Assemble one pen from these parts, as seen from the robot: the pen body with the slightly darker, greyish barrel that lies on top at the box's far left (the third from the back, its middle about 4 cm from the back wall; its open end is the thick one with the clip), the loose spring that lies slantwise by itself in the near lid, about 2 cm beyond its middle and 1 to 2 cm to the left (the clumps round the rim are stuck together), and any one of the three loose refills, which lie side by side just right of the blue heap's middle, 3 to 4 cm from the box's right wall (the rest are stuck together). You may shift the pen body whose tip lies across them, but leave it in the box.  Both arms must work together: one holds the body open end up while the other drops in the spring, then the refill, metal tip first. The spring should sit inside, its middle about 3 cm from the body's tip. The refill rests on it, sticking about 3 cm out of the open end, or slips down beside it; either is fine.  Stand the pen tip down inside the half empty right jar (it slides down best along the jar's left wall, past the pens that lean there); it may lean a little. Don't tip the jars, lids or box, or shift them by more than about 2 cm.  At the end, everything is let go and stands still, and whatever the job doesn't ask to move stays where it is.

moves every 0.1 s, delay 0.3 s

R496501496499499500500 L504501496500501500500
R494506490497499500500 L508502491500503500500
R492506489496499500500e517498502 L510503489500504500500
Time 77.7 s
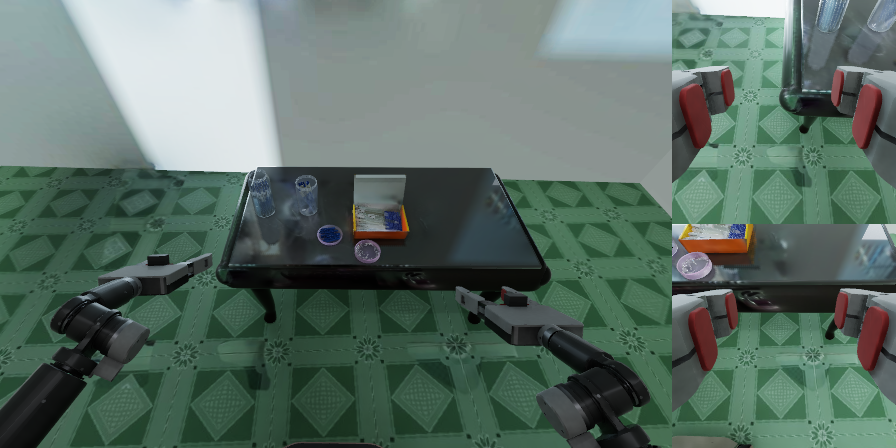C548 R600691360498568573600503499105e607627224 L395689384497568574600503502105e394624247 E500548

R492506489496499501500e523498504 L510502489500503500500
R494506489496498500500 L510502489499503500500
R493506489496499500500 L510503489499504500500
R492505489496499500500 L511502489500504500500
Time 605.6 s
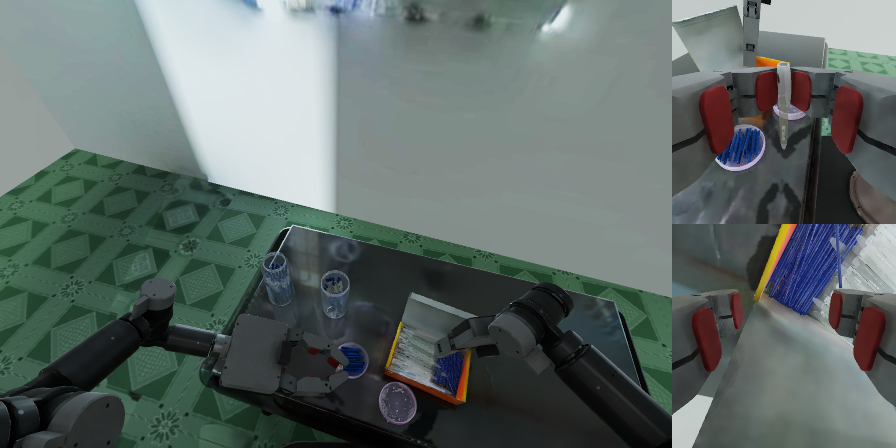C548 R586716332498598519400500492096e606621255 L507690310593537495494501400013e408612270 E500548

R498501499 Le502506491
R499501499 Le502506491
Le502506491
Le502506491
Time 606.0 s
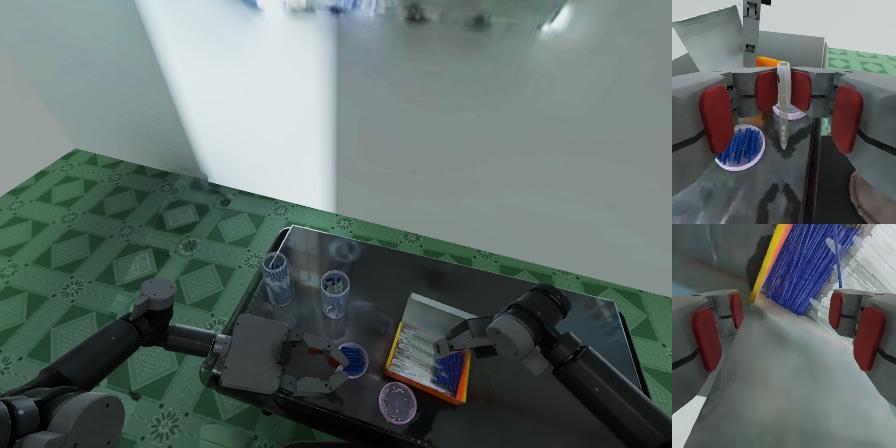C548 R585716332498598519400500493096e605621255 L507690310593537495494501400013e408612270 E500548

Le503506491
Le502506491
Le502506491
Le502506491
R499502500 Le503506491
R499503500 Le503506491
R499502502 Le503506491
R500501504 Le502506491
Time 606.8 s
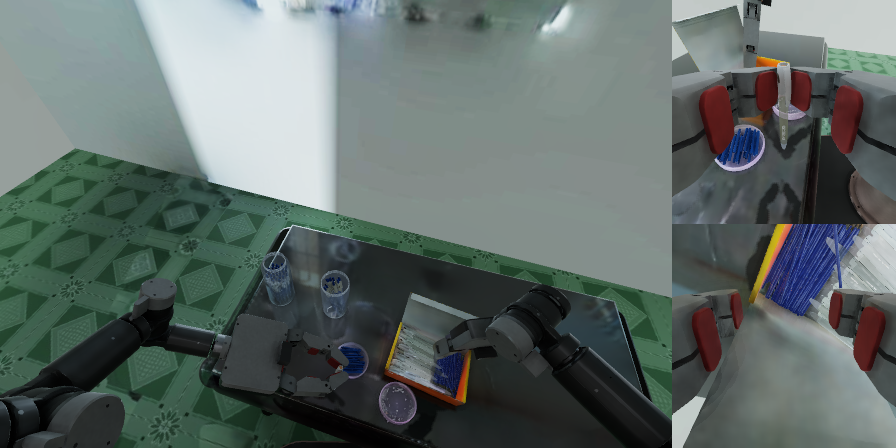C548 R585716331498598519400499493096e605621255 L507690310593537495494501400013e408612270 E500548

R501495503501500500500 Le502506491
R501489500502500500500 Le502506491
R502486495504500500500 Le502506491
R503485490505500500500 Le502506491
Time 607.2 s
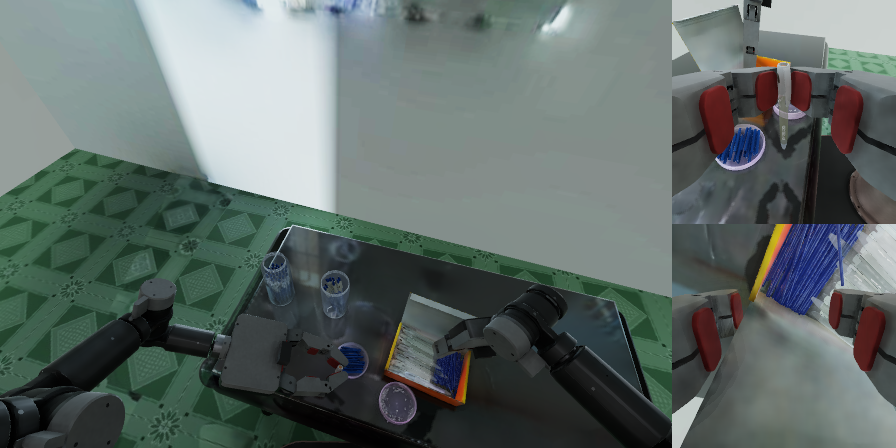C548 R584716332498598520400499493096e605621254 L507690310593537495494501400013e408612270 E500548

R500491487504500501491 Le503506491
R497496487503499501491 Le503506491
R497498485503499500500 Le502506491
R497498486504499500500 Le502506491
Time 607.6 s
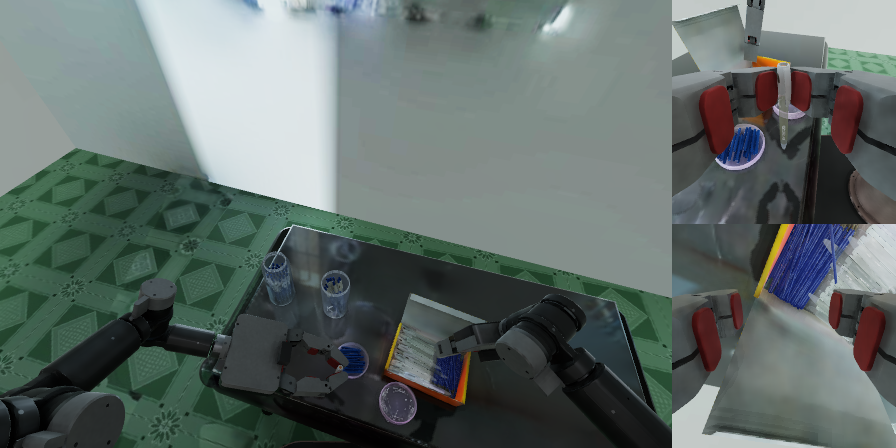C548 R585711329497597526400499492086e606623247 L507690310593537495494501400013e408612270 E500548

R496499487503499500500 Le502506491
R497499487502499500500 Le502506491
R497499489502499501500 Le503506491
R498499491502499500500e496502482 Le503506491
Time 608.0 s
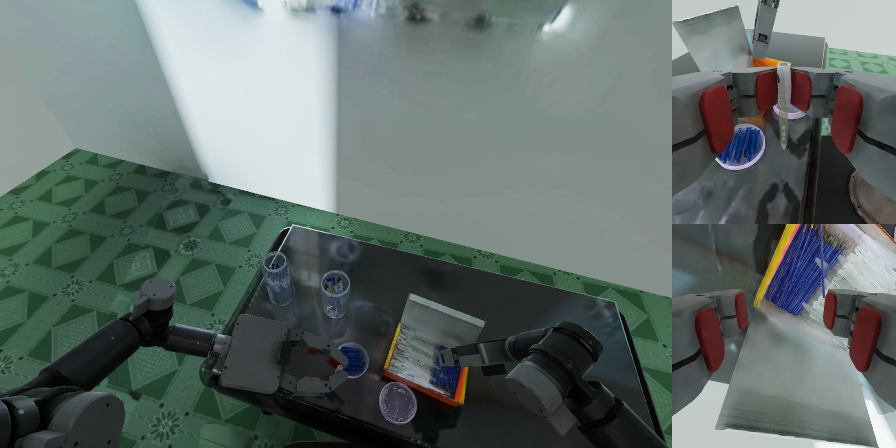C548 R583709323497595530400500491084e607625238 L507690310593537495494501400013e408612270 E500548

R497500497501498500460e494501491 Le502506491
R494501502501498501460 Le502506491
R495501505501498500486 Le503506491
R495501504501497500489 Le503506491
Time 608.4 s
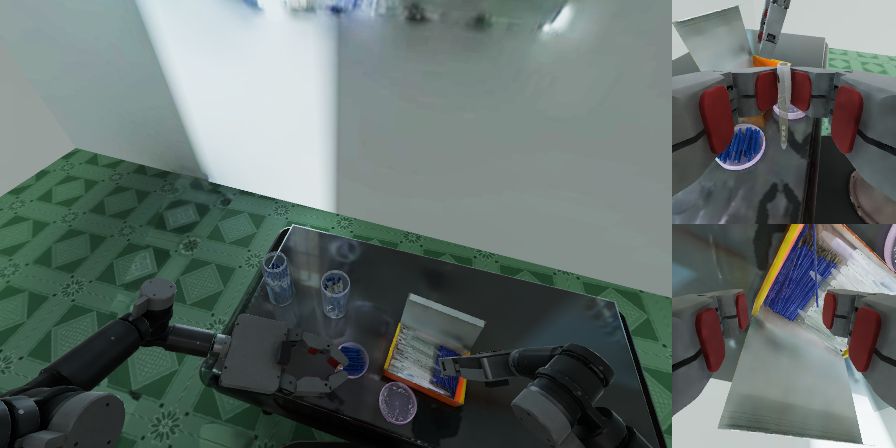C548 R582709320496594533401500489045e607626232 L507690310593537495494501400013e408612270 E500548

R495500504501498500509 Le502506491
R496501502500499500500 Le502506491
R497501502500498500505 Le502506491
R497500503 Le502506491
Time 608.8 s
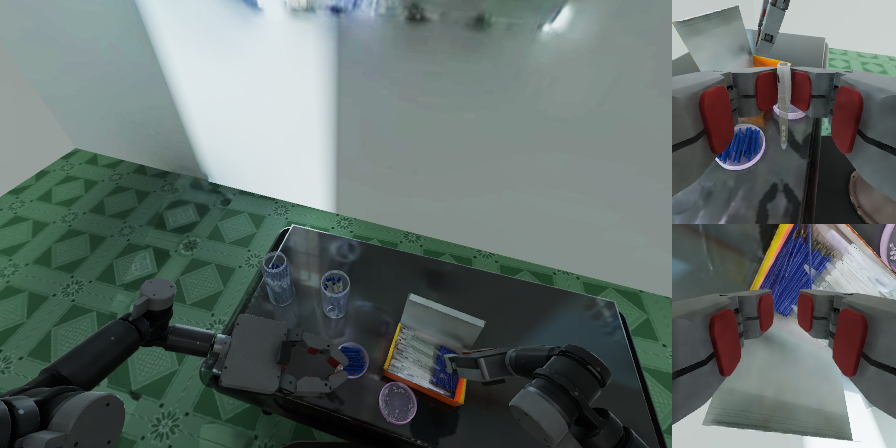C548 R580709322495594534401500486029e606626232 L507690310593537495494500400013e408612270 E500548

R497500503501499500500 Le502506491
R498501502 Le502506491
R498501501500499500500 Le503506491
R498501501 Le503506491
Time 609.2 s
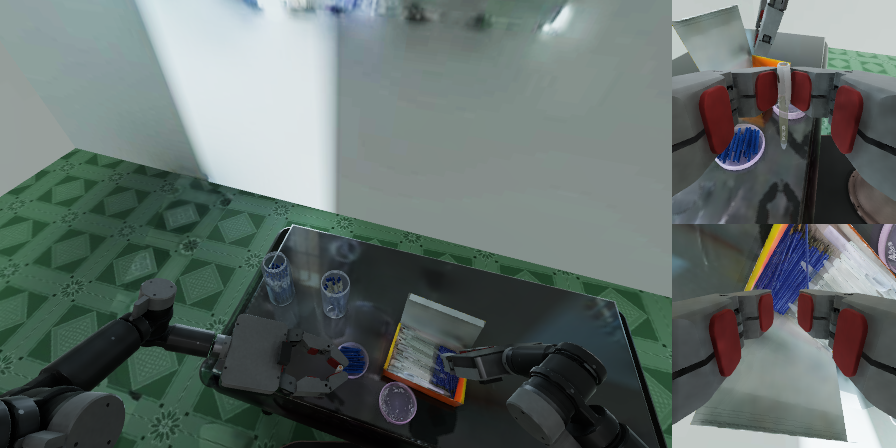C548 R578709323494594535401499484027e606626233 L507690309593537495494501400013e408612270 E500548

R498500502500499500500 Le502506491
R498500501 Le502506491
R498500502501499500500 Le502506491
R498501502 Le502506491
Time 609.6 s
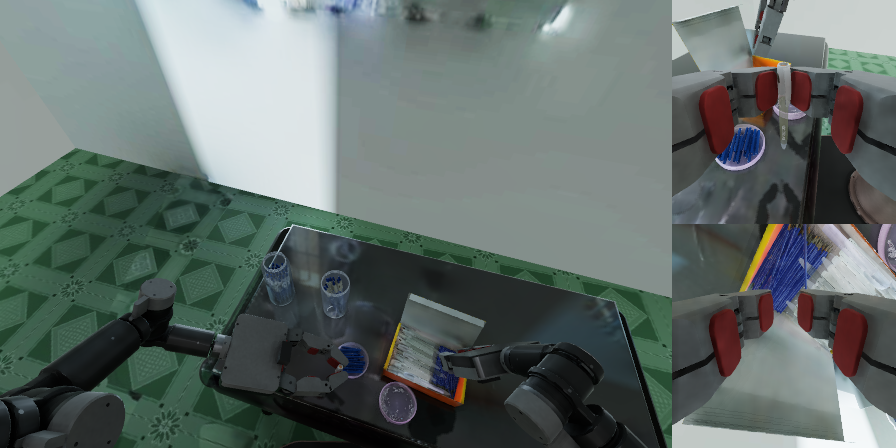C548 R578709324494594535402500483027e606626233 L507690310593537495494500400013e408612270 E500548

Le502506491
R499501501500499500500 Le503506491
R498500502 Le503506491
R498500502 Le502506491
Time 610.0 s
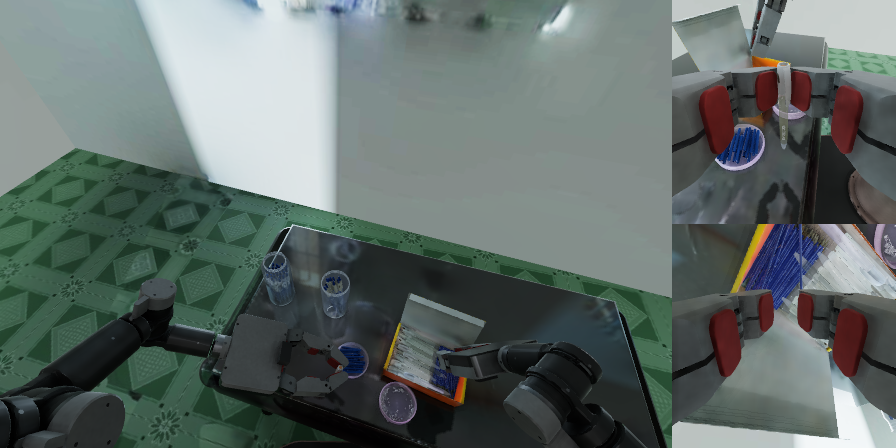C548 R576709325493593535402499482026e606626234 L507690309593537495494501400013e408612270 E500548

R498500501500499500500 Le502506491
R499500501 Le502506491
R500500501501499500505 Le502506491
Le503506491
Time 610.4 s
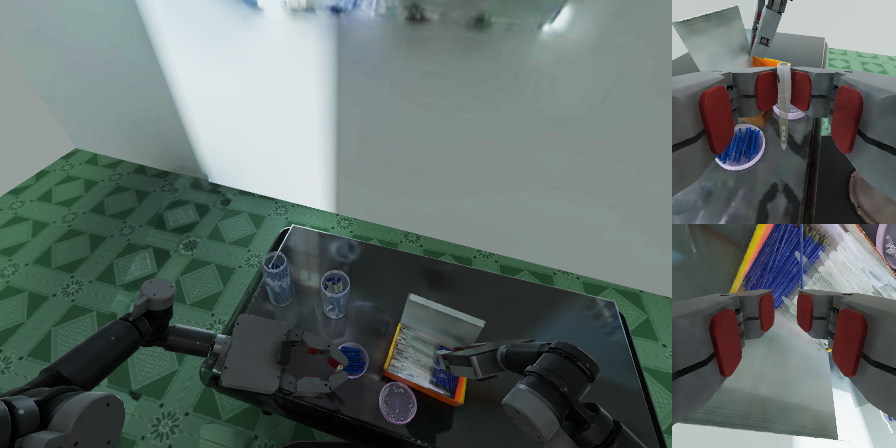C548 R576709325493593535402500480026e606626234 L507690310593537495494500400013e408612270 E500548

Le503506491
Le502506491
R500501500500500500505 Le502506491
Le502506491
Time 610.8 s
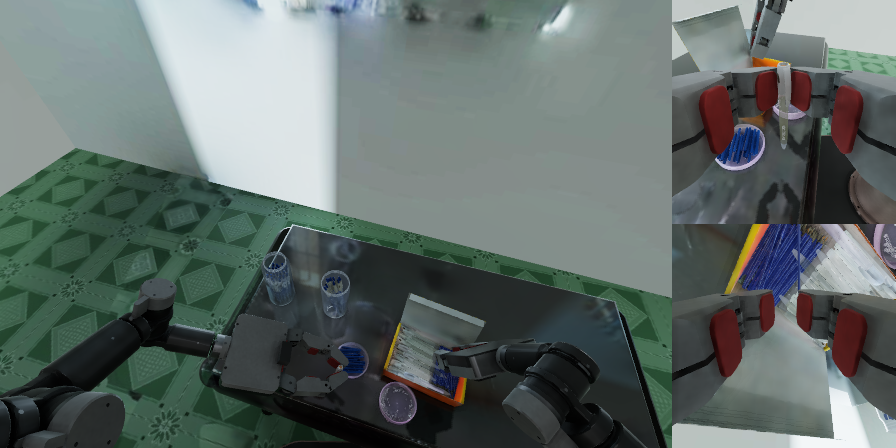C548 R575709325492593536402499479028e606626234 L507690310593537495494500400013e408612270 E500548

Le502506491
Le502506491
Le503506491
Le503506491
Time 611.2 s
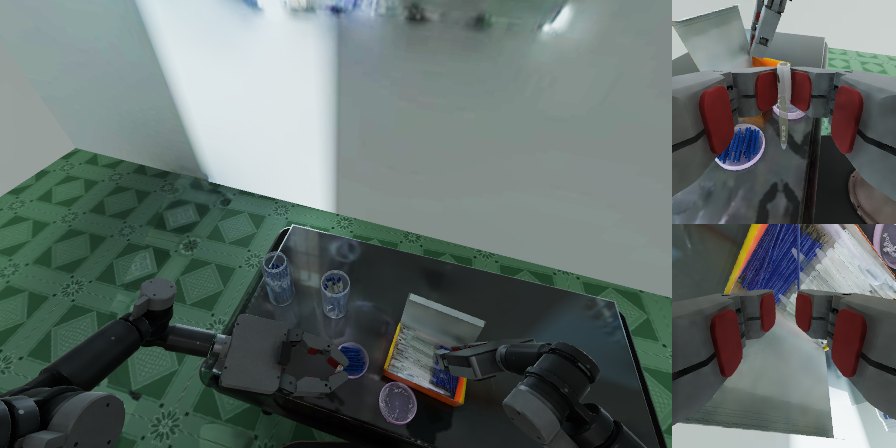C548 R575709325492593536402499479028e606626234 L507690309593537495494501400013e408612270 E500548

Le502506491
R500500500500500500505 Le502506491
Le502506491
Le502506491
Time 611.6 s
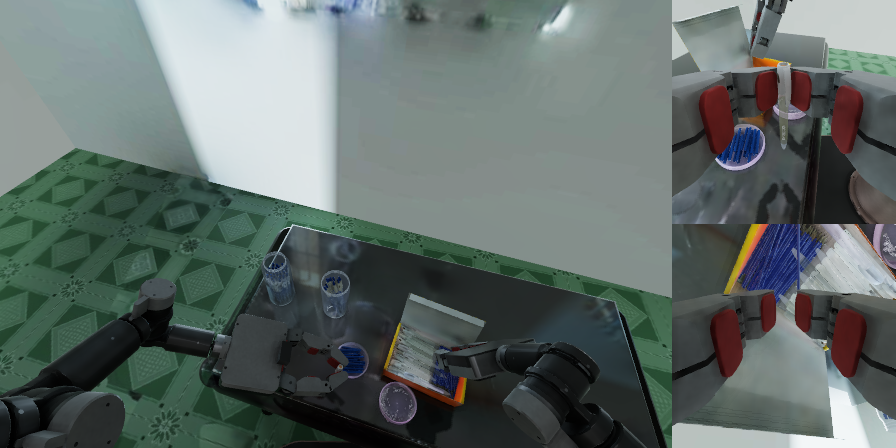C548 R575709325492593536402499479031e606626234 L507690310593537495494500400013e408612270 E500548

Le503506491
Le503506491
Le502506491
Le502506491
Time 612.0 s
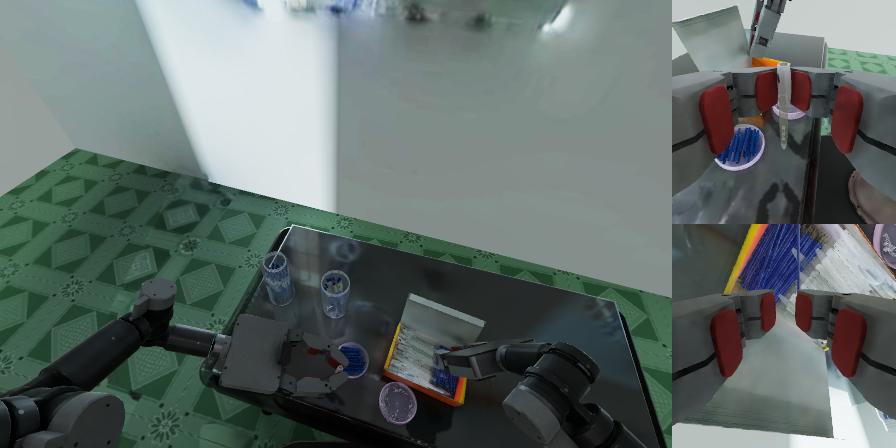C548 R575709325492593536402499479029e606626234 L507690310593537495494500400013e408612270 E500548

Le502506491
Le502506491
Le503506491
Le503506491
